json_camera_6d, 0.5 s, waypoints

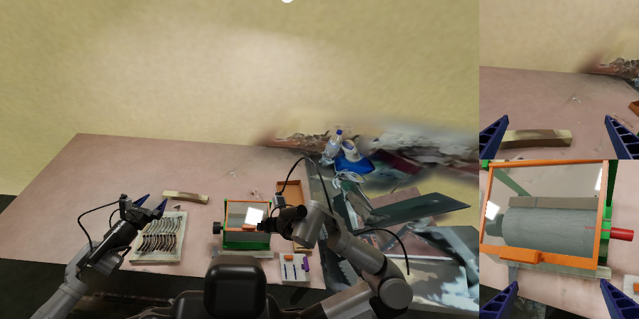R 109 269 874, -33 25 91, 94 11 31, 79. L -348 160 922, 37 -61 70, 92 11 -39, 95. Camera 1077, 3 -70 -71
{"right": {"position": [0.109, 0.269, 0.874], "rotation": [0.022, -0.961, 0.276, 0.945, 0.110, 0.309], "gripper": 0.079}, "left": {"position": [-0.348, 0.160, 0.922], "rotation": [-0.161, -0.782, -0.601, 0.916, 0.107, -0.385], "gripper": 0.095}}

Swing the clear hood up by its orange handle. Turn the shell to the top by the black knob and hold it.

{"right": {"position": [0.048, 0.273, 0.870], "rotation": [0.005, -0.943, 0.334, 0.992, 0.046, 0.114], "gripper": 0.079}, "left": {"position": [-0.300, 0.166, 0.965], "rotation": [-0.247, -0.764, -0.596, 0.791, 0.197, -0.580], "gripper": 0.086}}
